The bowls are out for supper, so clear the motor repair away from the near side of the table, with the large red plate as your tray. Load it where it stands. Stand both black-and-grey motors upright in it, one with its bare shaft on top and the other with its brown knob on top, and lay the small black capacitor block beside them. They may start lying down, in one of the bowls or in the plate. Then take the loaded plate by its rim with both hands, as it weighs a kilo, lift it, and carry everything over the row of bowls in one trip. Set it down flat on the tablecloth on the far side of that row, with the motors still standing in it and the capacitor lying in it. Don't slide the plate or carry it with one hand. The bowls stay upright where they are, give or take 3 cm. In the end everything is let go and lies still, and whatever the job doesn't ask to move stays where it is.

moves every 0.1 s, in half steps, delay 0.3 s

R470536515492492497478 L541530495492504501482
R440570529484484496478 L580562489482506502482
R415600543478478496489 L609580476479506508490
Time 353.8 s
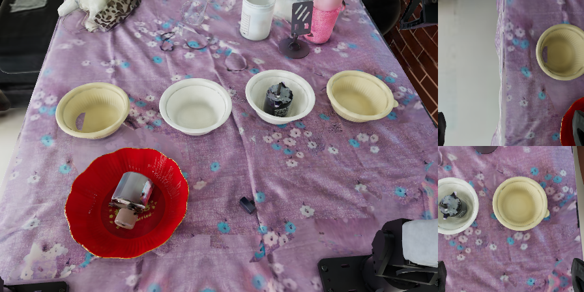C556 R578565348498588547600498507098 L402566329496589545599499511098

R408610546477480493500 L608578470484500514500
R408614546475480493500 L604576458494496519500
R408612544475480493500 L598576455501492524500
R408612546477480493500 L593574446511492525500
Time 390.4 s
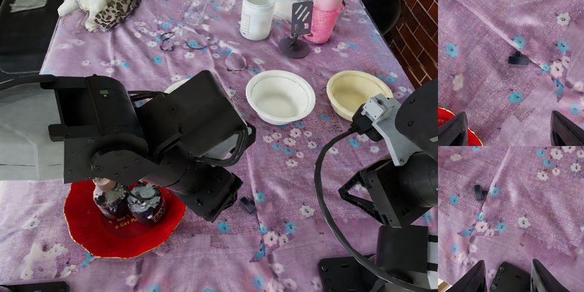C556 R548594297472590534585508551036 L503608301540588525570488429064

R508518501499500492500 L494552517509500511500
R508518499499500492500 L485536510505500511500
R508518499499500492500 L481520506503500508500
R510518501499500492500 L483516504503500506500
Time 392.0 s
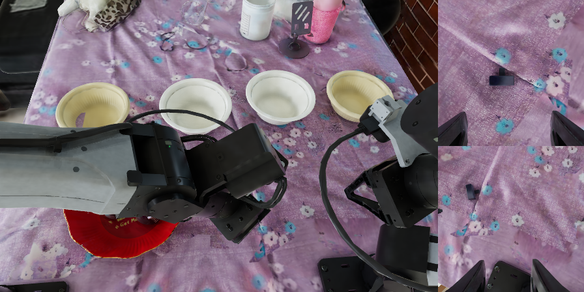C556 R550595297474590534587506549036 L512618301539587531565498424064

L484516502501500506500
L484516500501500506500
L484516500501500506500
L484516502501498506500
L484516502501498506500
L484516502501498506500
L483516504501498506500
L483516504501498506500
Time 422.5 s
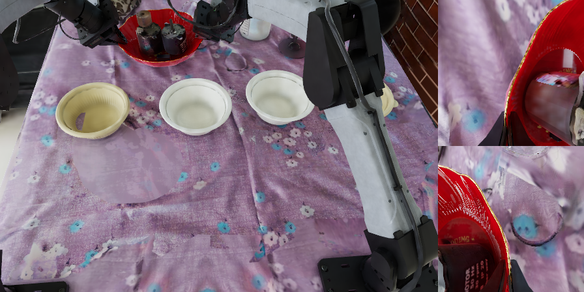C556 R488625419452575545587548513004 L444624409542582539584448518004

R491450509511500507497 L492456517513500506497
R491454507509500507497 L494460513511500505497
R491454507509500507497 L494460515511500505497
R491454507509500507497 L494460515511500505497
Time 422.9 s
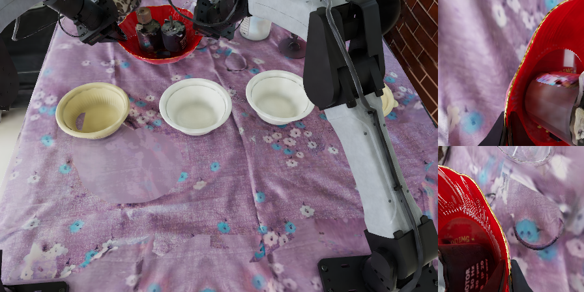C556 R488623420452574546587548514004 L444622410542581540584448517004

R491454507509500507497 L492460515511500505497
R491454507509500507497 L494460515511500505497
R491454507509500507497 L494460515511500505497
R491454507509500507497 L494460515511500505497
R491456505509500507497 L494460513511500505497
R493458505507500505497 L494462513511500505497
R496462502506500505497 L495468509510500503497
R498464502506500505497 L497470508508500503497
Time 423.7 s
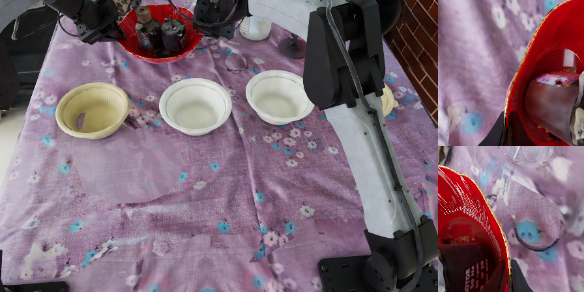C556 R488623420451573547586548514004 L444622411541581541584449516004

R498464502506500505497 L497470508508500503497
R496470500506500503497 L497476508508500503497
R496476500 L497480508508500503497
R496478500 L497482508508500503497
R498486500 L497488506506500503497
R500494496 L496496502
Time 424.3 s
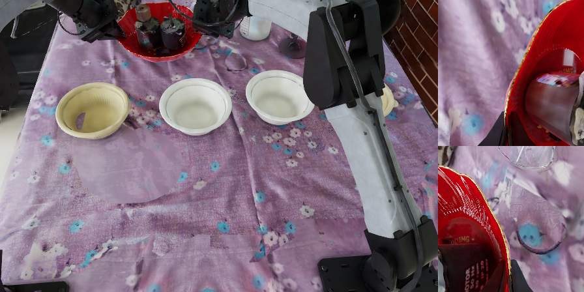C556 R488622421451573548586549515004 L444621411541581542584449516004

R500498496 L496498500
R501506492 L496504496
R501510490 L496506496
R501508490 L497506494
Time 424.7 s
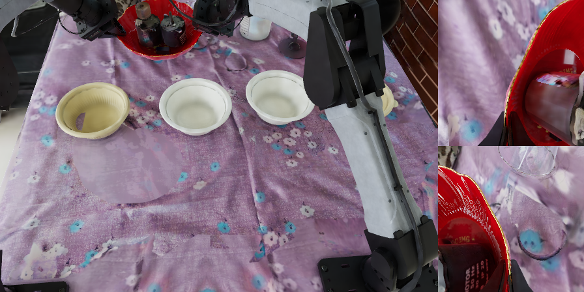C556 R488621422451571550586549516004 L444621413541580544585449515004

R501510490 L497506494
R501512490 L497508494
R501510492 L496502496
R501512492 L496504496
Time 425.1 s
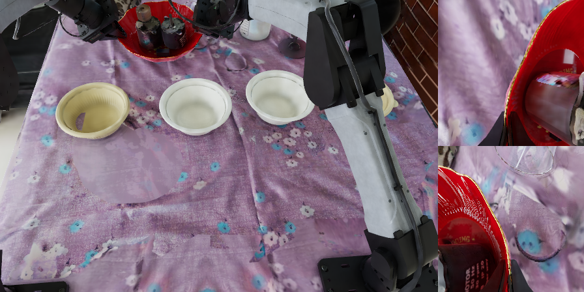C556 R488623422450571550586549516004 L444622413541580544585449514004

R501516492 L496506496
R501516490 L497508494
R503520488494500501497 L495510489
R504522486494500499497 L495512489496500504497
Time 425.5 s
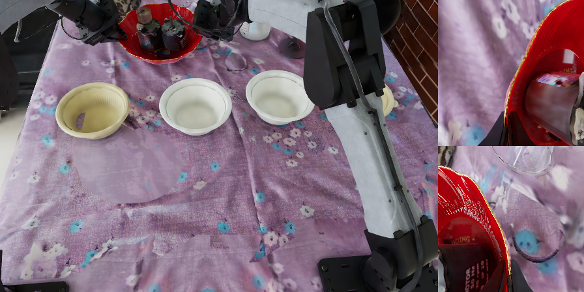C556 R488625422450571551586549516004 L444624413541580545585449514004

R500500500500500500497 L500500500500500500497
R500500500 L500500500
hold
hold
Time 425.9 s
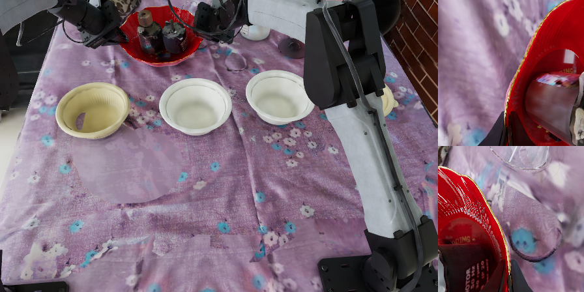C556 R488626422451571550586548516004 L444626413542579544584448514004

R498506498496500500497 L498508498496500502497
R498512498494500499497 L498514498494500499497
R498512500494500499497 L498514500494500499497
R496518502492500499497 L498518502492500501497
R494524501490500501497 L498522502490500501497
R494526501492500501497 L496522502492500501497
R494528499492500501497 L496524498492500501497
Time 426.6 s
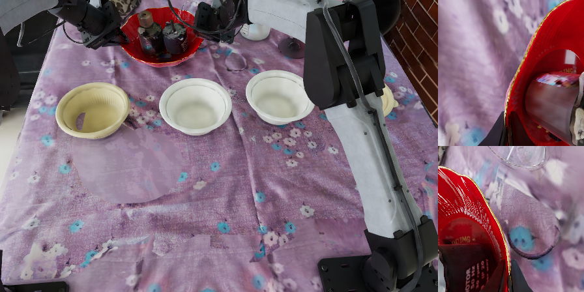C556 R488626422452572549587548515004 L444626412543580543584447515004

R496530496492498501497 L495524493492500501497
R496526498494500501497 L495522493494500501497
R496528496494498499497 L495524493494500501497
R497532494492498499497 L495528491492500503497
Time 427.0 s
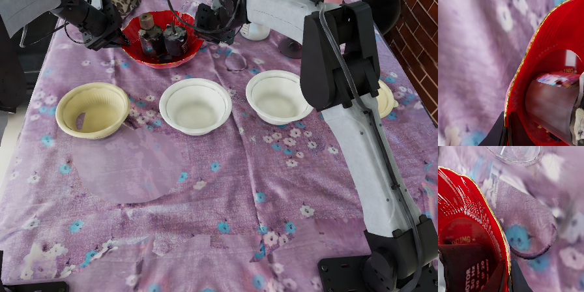C556 R489628422453574547587547513004 L445628413543581540583447516004

R497534494492498499497 L493532489490500503497
R497540492490498499497 L493536489490500503497
R497540492492498499497 L493532489492500503497
R497536492492498499497 L493530489492500503497
R499542490490498497497 L494536485490500503497
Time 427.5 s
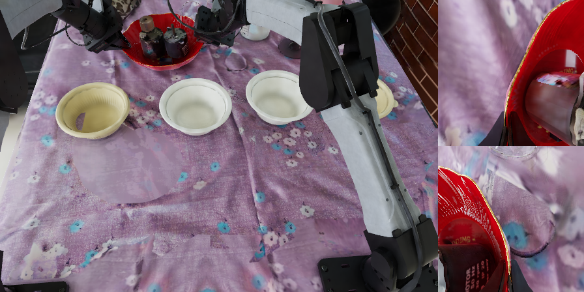C556 R489630421453575546587547512004 L445630412544581539583447517004

R499546488490498497497 L494542483488500503497
R501550488488498497497 L492544481485500504497
R502556486488500497497 L492550479485500504497
R502560484486500496497 L492554481485500504497
R504564482487498494497 L492556479483500504497
R506570483485500494497 L493562475481500504497
R506574481483498494497 L493566475481500504497
R506578479483498494497 L493568473481500504497
R500500500500500500497 L500500500500500500497
hold
L498504496
L498506496
R500504498498500500533 L498506496498500502533
R500504498498500500533 L498506496498500502533
R501512494496500500520 L498506496498500502521
R508548479487498494500 L498506496
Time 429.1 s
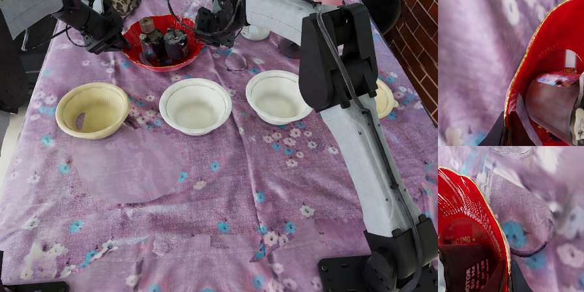C556 R489630422453575546587547512010 L445631412544581538583447517009

R509572473481498492500 L498506496
R509584471479498490500 L498506496
R518574462477498489500 L491490489
R530560453477498489500 L484476482
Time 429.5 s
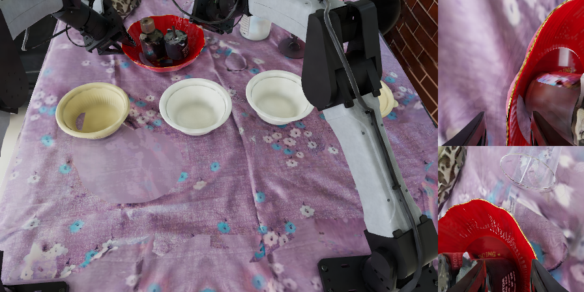C556 R487620425450569553585550516035 L445631412544581538583447517035

R544540437477498489500 L469450470
R553530426477498489500 L458418465
R563528423477498489534 L450384466508500499535
R567532421475498489534 L439372469510500499535
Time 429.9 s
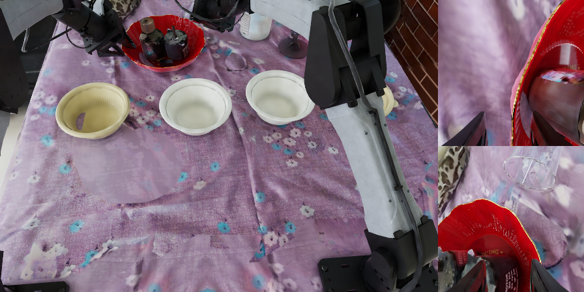C556 R488616424450568554585550516035 L444632410543583536583448519035

R552564435473496487516 L454406477508500497517
R532592451471494487500 L475446489508502497500
R517622458470494484500 L491474495
R515636459466494484500 L497484494
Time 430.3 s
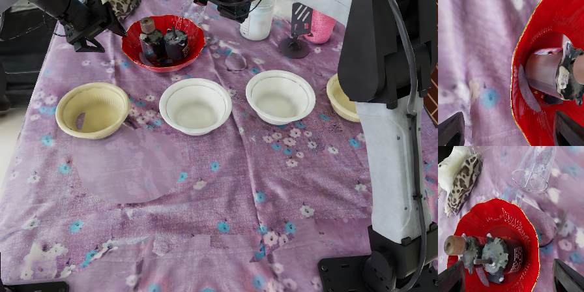C556 R496601417450566557585551516069 L438619404542583536584449520069

R515636459466494484500 L496482496
R515630461468494484500 L494482495
R515630461468494484500 L494482495
R515630461468494484500 L494482495
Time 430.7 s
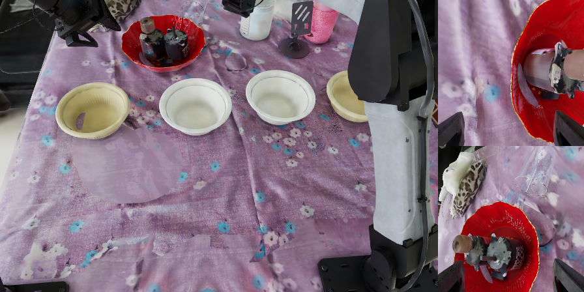C556 R497598416450565557584551517069 L437616404542583537584449519069

R515630461468494484500 L496482496
R515630461468494484500 L494482495
R512614469471496489500 L494482497
R508592479479498492500 L494480497
R505570489485498494500 L494480497
R505556491489500495500 L492480497
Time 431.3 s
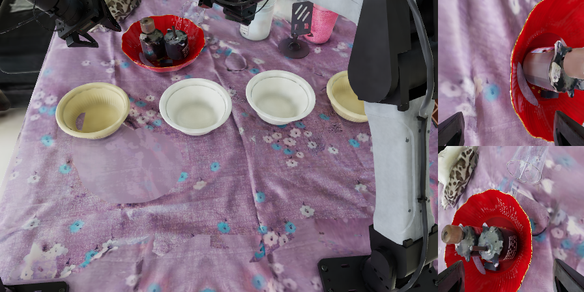C556 R498604413451570552586549515069 L437617404543583536584449518069

R505550493491500495500 L492480497
R505550493489500495500 L492480497
R505548494491500495500 L492480497
R505546494491500495500 L492480497
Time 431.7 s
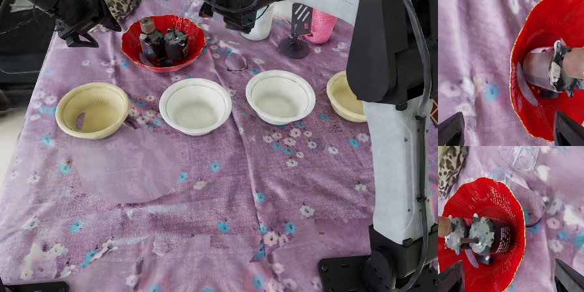C556 R498608412451572549586549514069 L437616404543583536584449518069

R505548494491500495500 L494482499
R505546494490500497500 L496486500
R505546494490500497500 L500494500
R505546494490500497500
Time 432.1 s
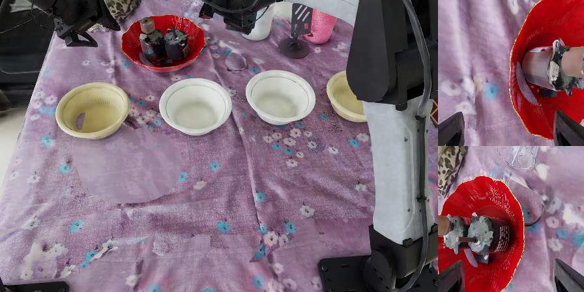C556 R498609412451572549586548514069 L436615403543582537584448518069

R505548494491500495500
R505548494491500495500
R504544496491500495500
R504538496492502497500
